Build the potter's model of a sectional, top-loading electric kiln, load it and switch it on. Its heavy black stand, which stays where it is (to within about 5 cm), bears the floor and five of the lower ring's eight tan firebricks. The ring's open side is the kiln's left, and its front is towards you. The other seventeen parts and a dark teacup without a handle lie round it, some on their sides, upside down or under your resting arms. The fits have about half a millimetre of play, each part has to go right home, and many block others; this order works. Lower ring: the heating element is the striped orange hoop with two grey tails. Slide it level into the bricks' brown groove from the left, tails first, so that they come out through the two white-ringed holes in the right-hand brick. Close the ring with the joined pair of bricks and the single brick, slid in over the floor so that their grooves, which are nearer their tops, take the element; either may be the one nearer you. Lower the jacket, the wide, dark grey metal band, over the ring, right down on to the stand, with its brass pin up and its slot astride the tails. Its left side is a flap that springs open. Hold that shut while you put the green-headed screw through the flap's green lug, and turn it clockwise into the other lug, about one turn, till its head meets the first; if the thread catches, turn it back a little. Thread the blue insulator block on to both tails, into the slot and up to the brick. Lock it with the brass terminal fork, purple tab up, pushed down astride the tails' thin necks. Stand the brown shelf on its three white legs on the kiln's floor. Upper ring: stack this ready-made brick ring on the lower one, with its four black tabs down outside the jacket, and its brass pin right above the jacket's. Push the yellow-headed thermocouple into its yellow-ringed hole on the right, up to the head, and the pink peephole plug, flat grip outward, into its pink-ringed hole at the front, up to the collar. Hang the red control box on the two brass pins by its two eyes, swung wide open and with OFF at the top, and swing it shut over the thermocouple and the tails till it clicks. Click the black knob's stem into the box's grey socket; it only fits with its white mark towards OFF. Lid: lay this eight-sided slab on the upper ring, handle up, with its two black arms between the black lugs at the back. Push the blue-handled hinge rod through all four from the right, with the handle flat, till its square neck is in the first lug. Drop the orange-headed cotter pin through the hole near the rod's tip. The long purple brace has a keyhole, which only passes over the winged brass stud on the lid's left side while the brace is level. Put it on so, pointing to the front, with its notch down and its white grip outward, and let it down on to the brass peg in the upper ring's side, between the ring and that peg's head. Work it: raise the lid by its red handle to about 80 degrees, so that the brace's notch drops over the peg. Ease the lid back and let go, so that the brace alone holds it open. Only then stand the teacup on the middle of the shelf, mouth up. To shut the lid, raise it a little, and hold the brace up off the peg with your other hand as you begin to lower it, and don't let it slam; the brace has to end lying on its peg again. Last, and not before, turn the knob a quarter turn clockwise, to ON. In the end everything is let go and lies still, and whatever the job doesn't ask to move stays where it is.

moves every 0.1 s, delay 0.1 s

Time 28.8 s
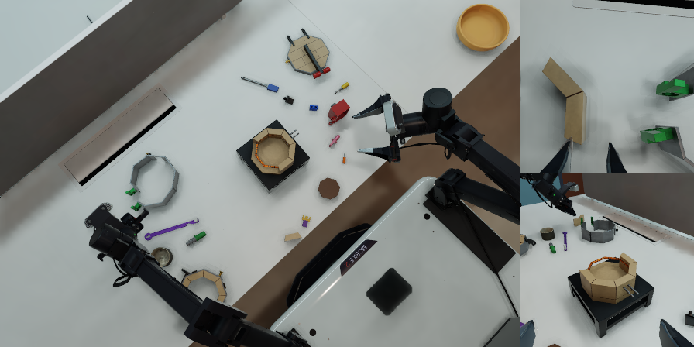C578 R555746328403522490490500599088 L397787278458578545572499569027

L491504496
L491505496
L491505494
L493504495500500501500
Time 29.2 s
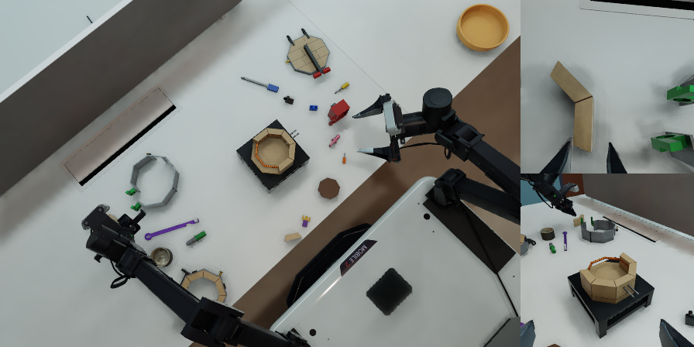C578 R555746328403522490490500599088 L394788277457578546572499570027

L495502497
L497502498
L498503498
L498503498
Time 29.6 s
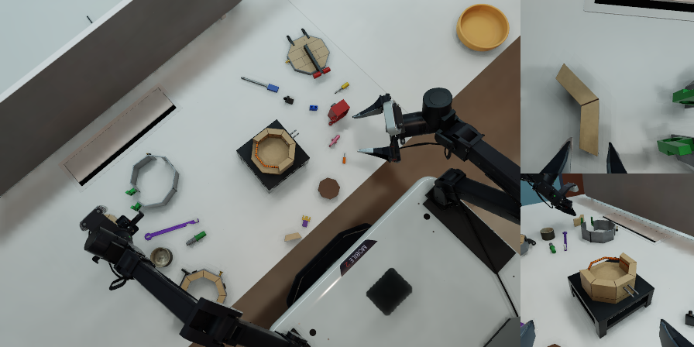C578 R555746328403522490490500599088 L393788277457577546572499569027

L498503498
L498503498
L498503498
L498502498
L498502498
L498502498
L498502498
L498502498
L498502497
L499502498
L499501498
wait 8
L496508503
L494514506
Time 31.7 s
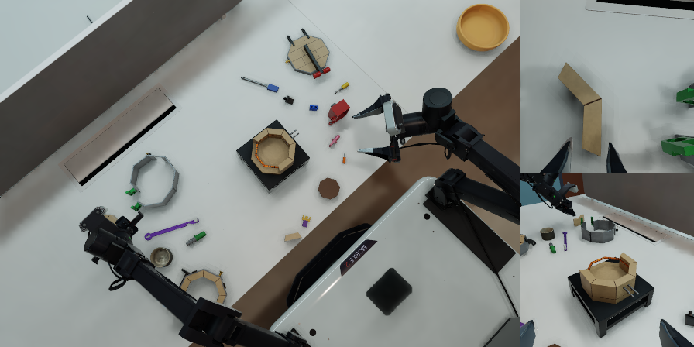C578 R555746328403522490490500599088 L392789277456577546572499569027

L493515507500499501500
L494509506
L494504507
L494503506
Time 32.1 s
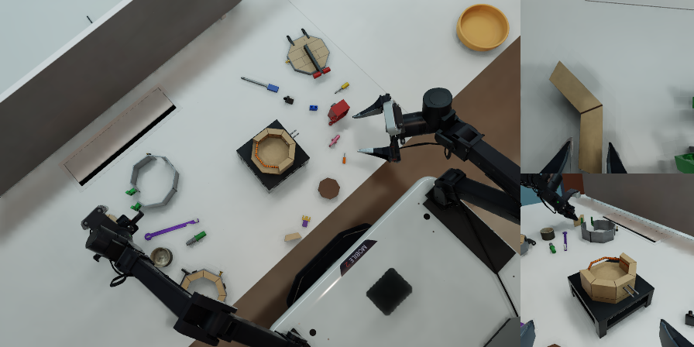C578 R555746328403522490490500599088 L391795278456578545572500570027

L495503506
L496503505
L496503506
L496504506
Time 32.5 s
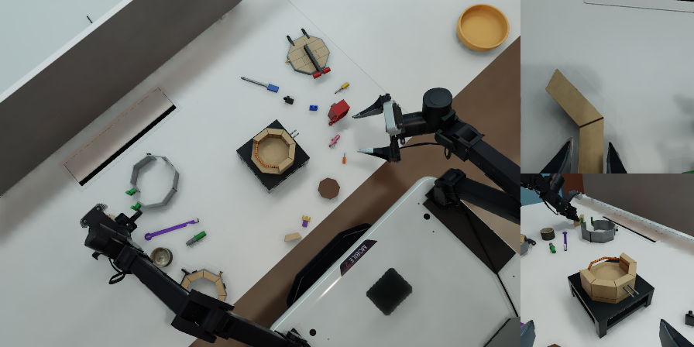C578 R555746328403522490490500599088 L389797280456577545572500570027

L498502504
L499499502
L499497502
L499497502
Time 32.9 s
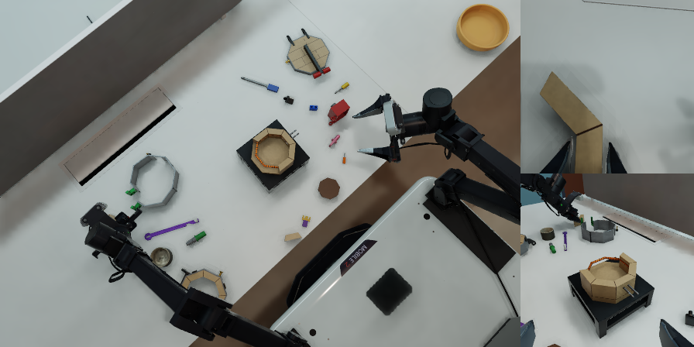C578 R555746328403522490490500599088 L388798281456578545572500570027

L499498502
L499498502
L500498502
L500498501
L500498501
L500498501
L500498501
L500498501
hold
L500499502
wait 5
L500500500500500500481
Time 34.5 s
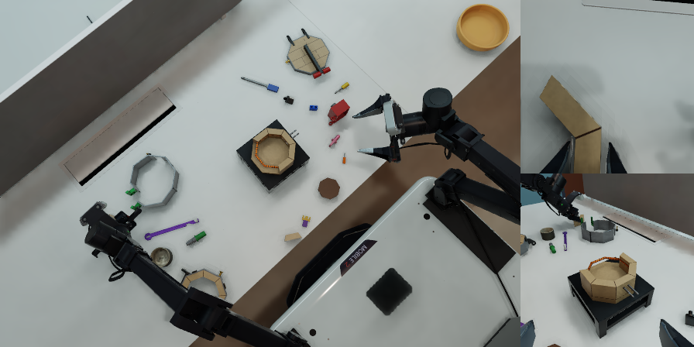C578 R555746328403522490490500599088 L388798281456577545572500570027

L500500500500500500481
L500500499500500500490
L500500500500500500493
L500500500500500500493
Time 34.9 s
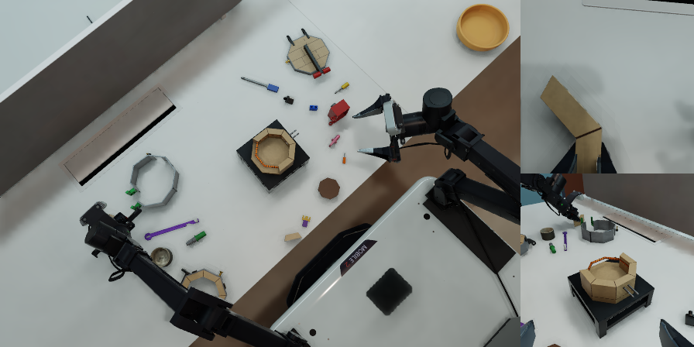C578 R555746328403522490490500599088 L388798281455577545571500570016

L500500500500500500493
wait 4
R497497497493500499494 L502486499
R493493494485499498494 L504472498501500499490
R492493493483499498491 L518470495504500497490
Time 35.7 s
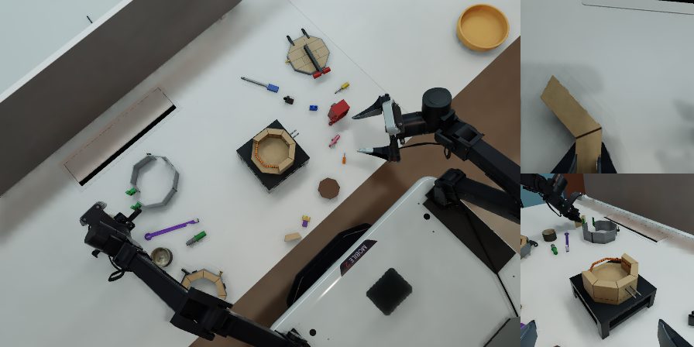C578 R554745327403522489489504599084 L389797281456578545571500570016

R493495493483499498493 L529473493508501496490
R493495493485499498500 L535482493509501494490
R493494494486498499494 L535486494510501494490
R494494494486498499494 L535484495510501494490
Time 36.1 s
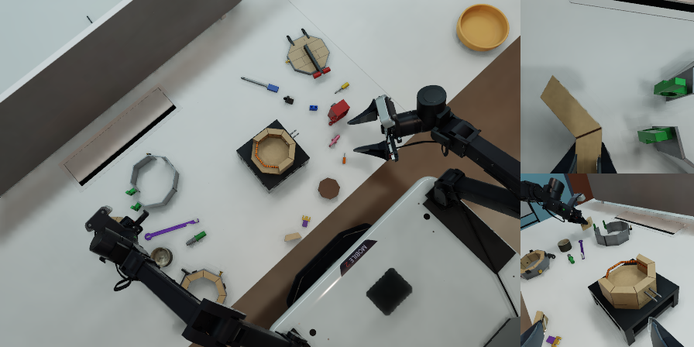C578 R551743324404521483488526596074 L401788278462577551571489570016

R494494494486499499500 L535482497511501494490
R496494495491499499500 L524487498509501496490
R496494495491499499494 L525488499509501496490
R495494495489499499494 L531487499510501495490
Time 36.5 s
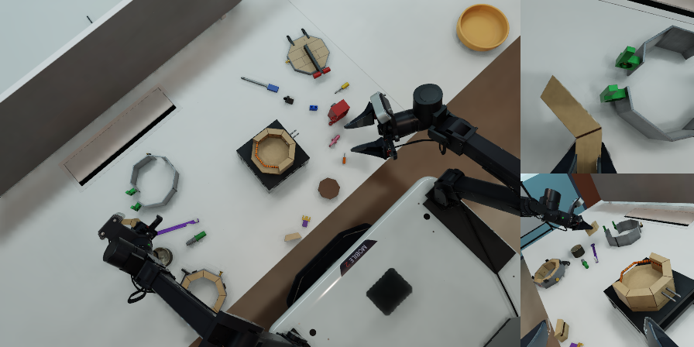C578 R549741323404520479488537592069 L411784276466574559570478568016

R494495494486499499500 L536484500511501493490
R495495496490499500500 L525486503509502496490
R495494496491499500494 L526487504509502495490
R495493495489499499494 L532487504510501494490
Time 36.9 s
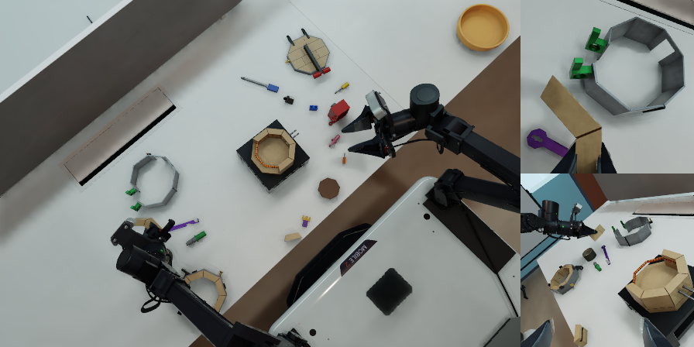C578 R547740321405518476488550586064 L422779276471569566568466565016

R494493494488498499500 L538484505512502492490
R496495496491499499500 L526487505509502495490
R495495496491499499493 L526487506509502495490
R494493495489499499493 L531486506510501494490
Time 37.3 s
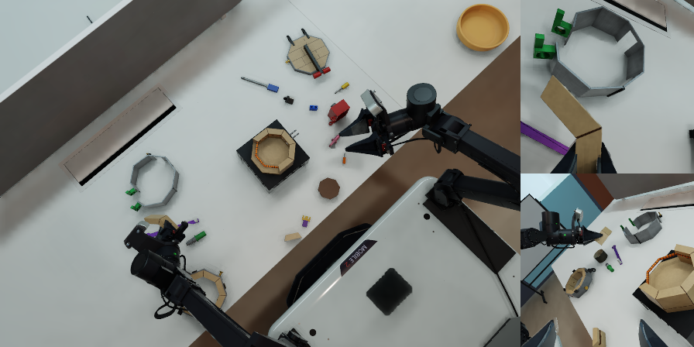C578 R545738319405516472488561579058 L433775277477563574565454560016

R494492494487499500500 L538483508512502492490
R496494496491499500500 L527486507510502494490
R496495496491499500494 L526487508510501494490
R495496495489499499494 L529486509510501493490
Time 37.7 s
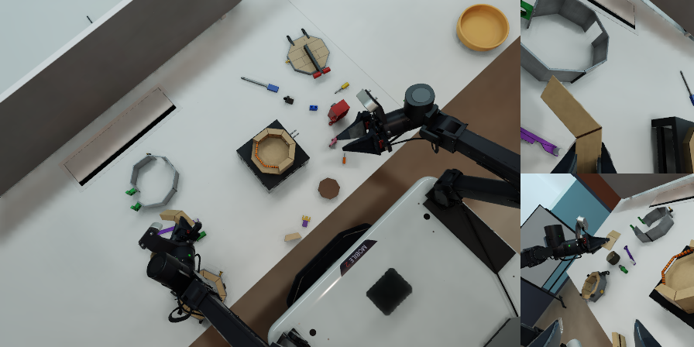C578 R543736318406513470487570570052 L445770279482556581561442554016

R494493494488498499500 L536483512512502492490
R496496496491499499500 L526487509509502494490
R496495496490499499494 L524487509509501494490
R494494495489499499494 L529486510511501493490
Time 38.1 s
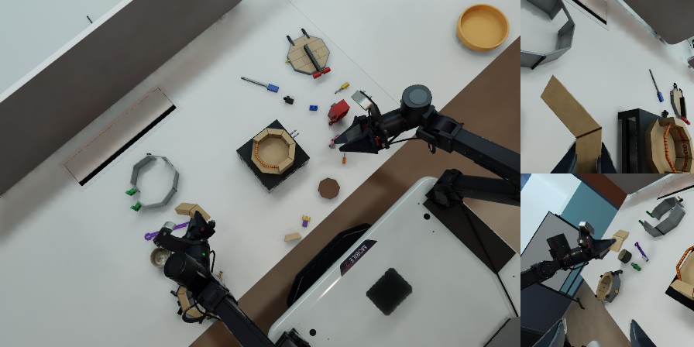C578 R542735316406510467488579560046 L456765282487548587556431546016

R493494495488499499500 L535483513512501493490
R496495497491499499500 L523486509509501495490
R496494497491500500494 L521486509509500495490
R495494495489499499494 L526486511510500493490
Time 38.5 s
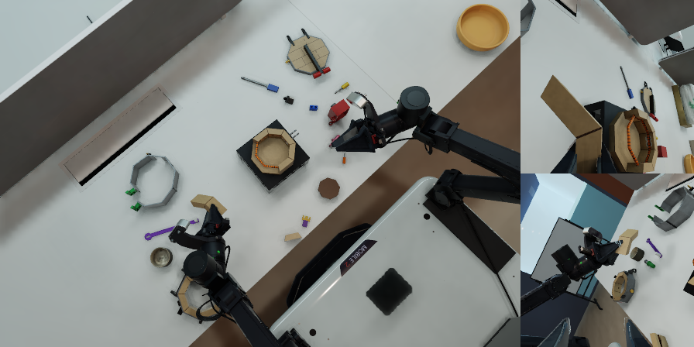C578 R540733314407507464488587549041 L467760286491538592551422537016

R493494495488499499500 L534483514512501492490
R495497498491500499500 L521487509509500495490
R496495498491500499493 L519486509509499495490
R495495497489500499493 L525485511510499493490
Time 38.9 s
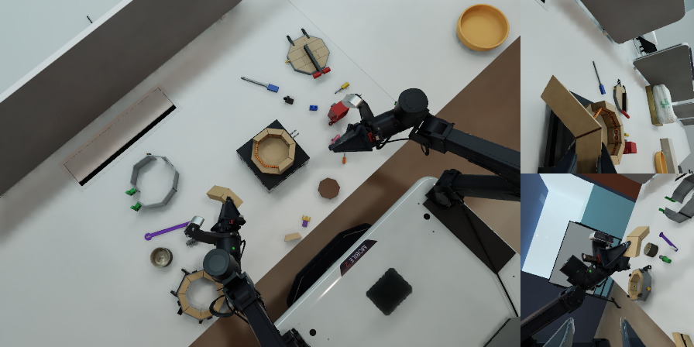C578 R538730313408503462488592537035 L477755291495528596544415527016

R493495496487500499500 L533482514512501492490
R495496498491501499500 L520486509509500495490
R498498500496501500500 L519486509510499495490
L524485511511499494490
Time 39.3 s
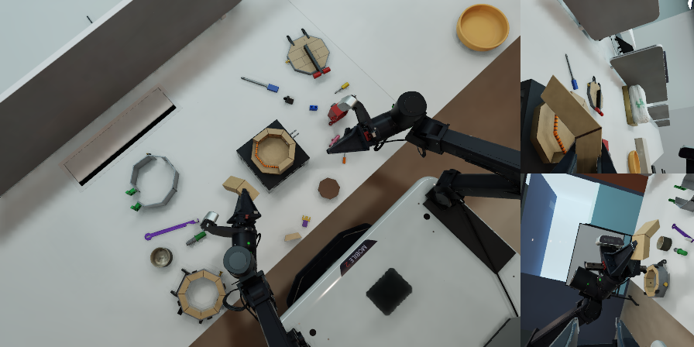C578 R536729311408500460489596525030 L487750295497517599537409517016

L532482513513501492490
L520486508509500495490
L519487508509499494490
L524486510510499493490
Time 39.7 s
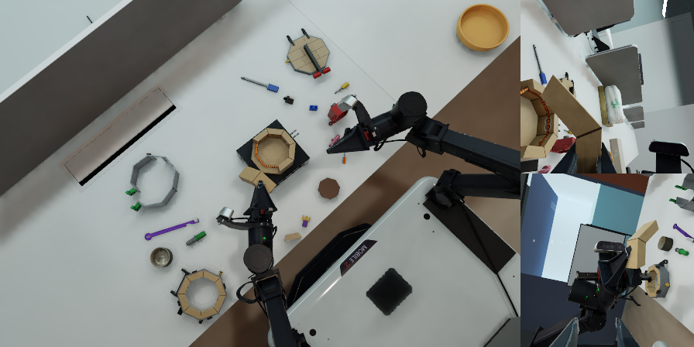C578 R536729311408499461489596525030 L498744299499505600530405505016

L532483511512500492490
L520487507509499495490
L519487506509498495490
L522487507509499494490
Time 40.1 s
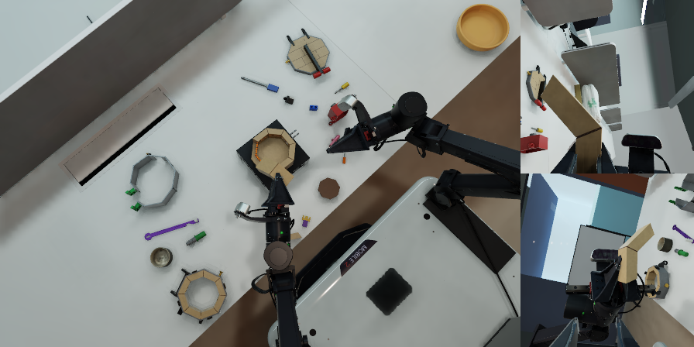C578 R536729311408499461489596525030 L508739303499493600522403494016

L525486507510500494490
L519487505509499495490
L514487504508499495490
L512489503506499496490
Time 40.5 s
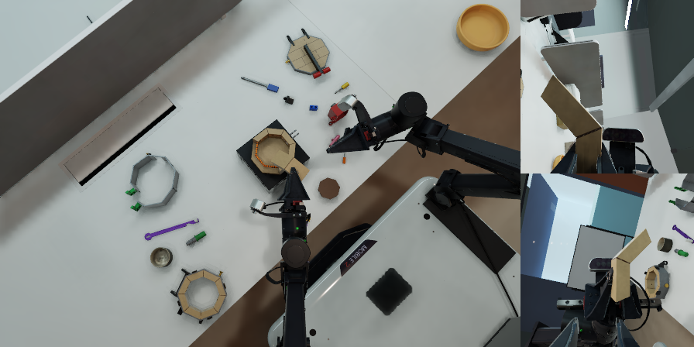C578 R536729311408499461489596525030 L518736306499484599515402484016

L510491502505499497490
L508493501504500498490
L507494501504500499490
L507495501504500499490
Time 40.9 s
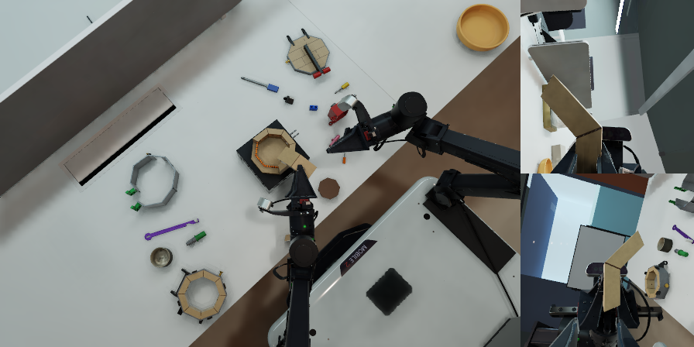C578 R536729311408499461489596525030 L521733307498479598511403480016

L507495501504500498490
L506494501503500498490
L505495501503500499490
L502497501
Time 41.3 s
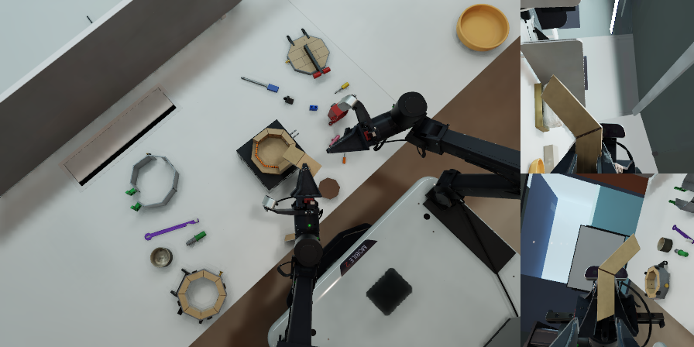C578 R536729311408499461489596525030 L524732307497476597509403477016

hold
L500498500
hold
hold
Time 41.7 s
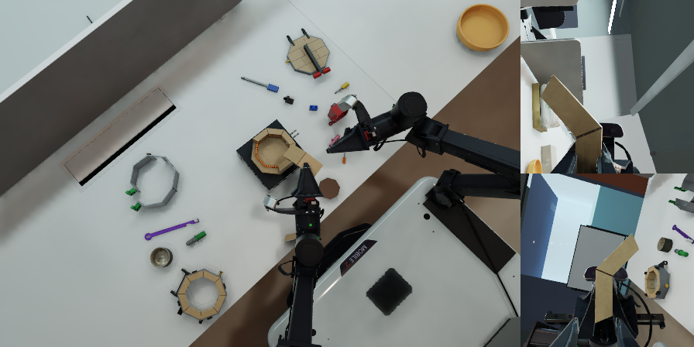C578 R536729311408499461489596525030 L524731307497475597509403476016

hold
hold
hold
R491500497501501499500
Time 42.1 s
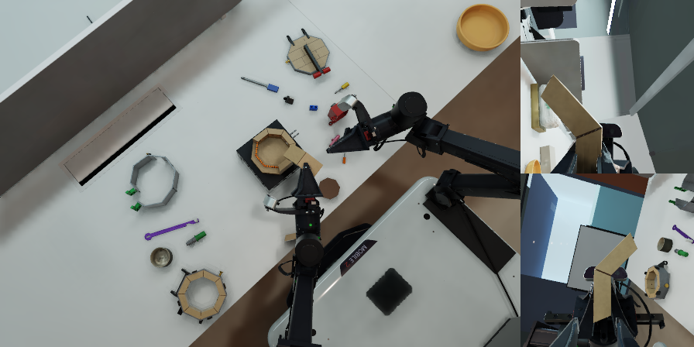C578 R536729311408499461489596525030 L524731307497475597509404475016

R484501495502502499500
R483500495502503499500
R487500497502503499500
R490499498
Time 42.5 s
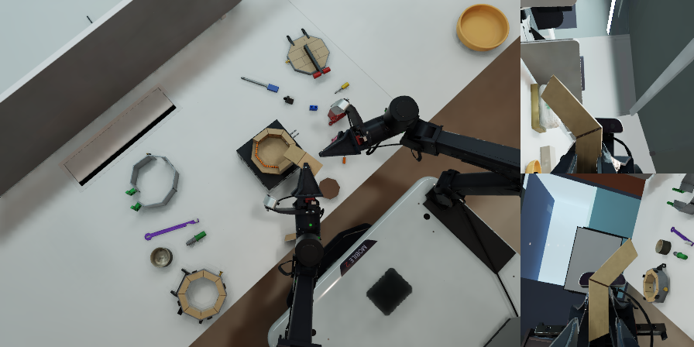C578 R531729309407501463491596526030 L524731307497475597509404475016

R491500498
R492499498
R492498498
R493497498
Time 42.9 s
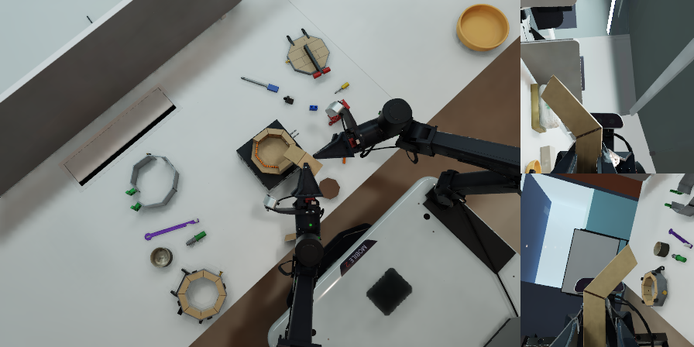C578 R527730308407502464492596526030 L524731307497475597509404475016

R493498498
R495497499
R497496499
R499496500
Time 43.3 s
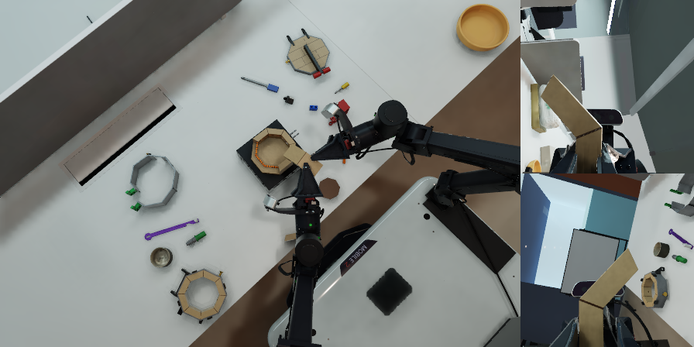C578 R525730307407503464493596526030 L524731307497475597509404475016

R499497500
R500497501
R500497501
R500497500
R500497500
R500497500
R500497500
R500497501
R500497500
R500497500
R500497500
R500497500
R500497500
R500497501
R500498500
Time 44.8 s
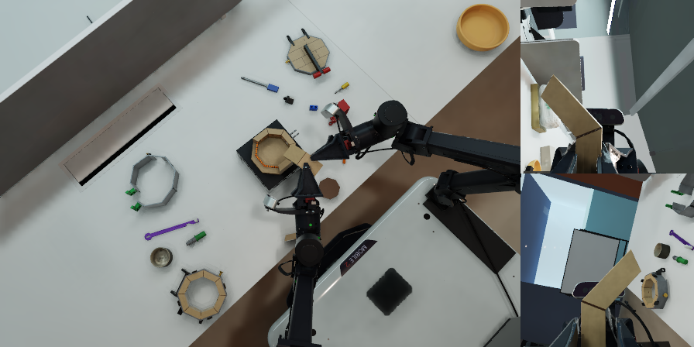C578 R525730307407502464492596527030 L524731307497475597509404475016

hold
hold
R500499500500500501477
R500499500500500501477
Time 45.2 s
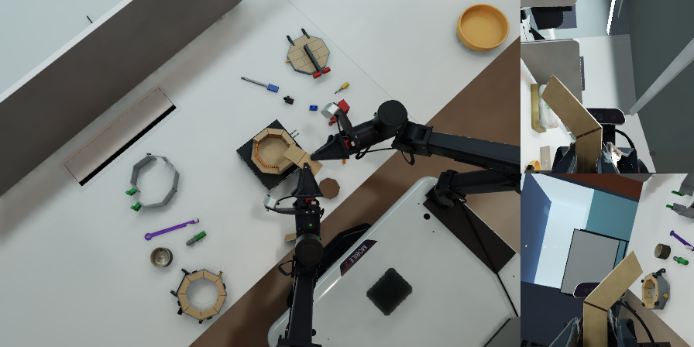C578 R525730307407502464492596527024 L524731307497475597509404475016

R500500500500500500489
R500500500500500500493
R500501500500500500493
R500500500500500500493
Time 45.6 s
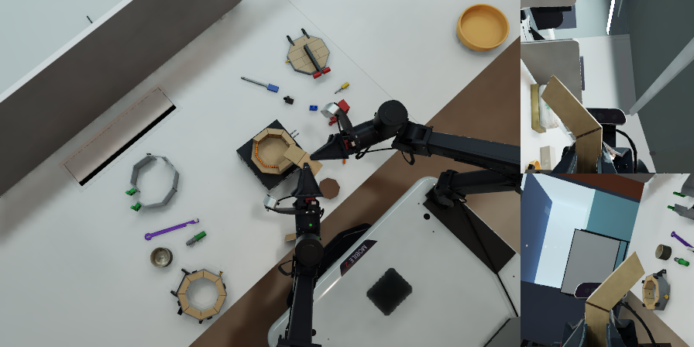C578 R525729307407502464491596527015 L524731307497475597509404475016

hold
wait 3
L500500500500500500515
L500500500500500500515
L500500500500500500511
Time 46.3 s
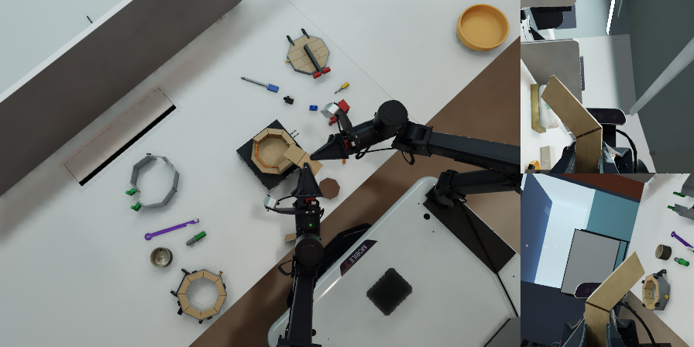C578 R525729307407502464491596527015 L524731307497475597509404475023

hold
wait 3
L501502492
L501504486
L501505484
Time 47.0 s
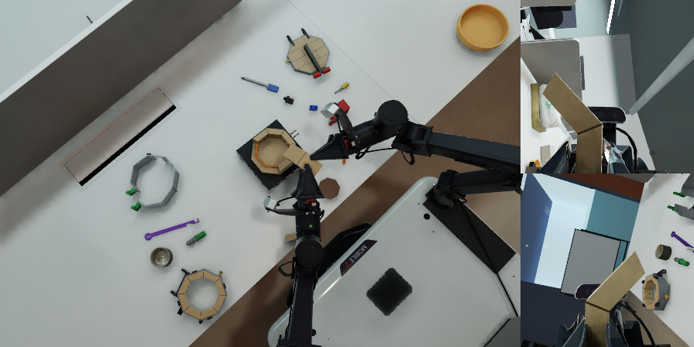C578 R525729307407502464491596527015 L525732305498475597509404475029

L500504487
L500503489
L499502490
L499502491
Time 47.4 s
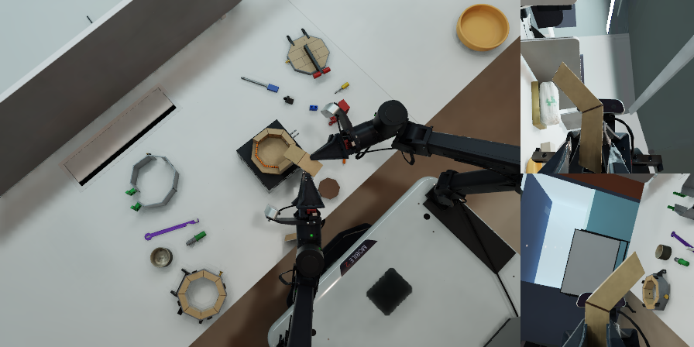C578 R525729307407502464491596527015 L525732301498474597509404475029

L499503492
L500504492
L500503493
L499501496
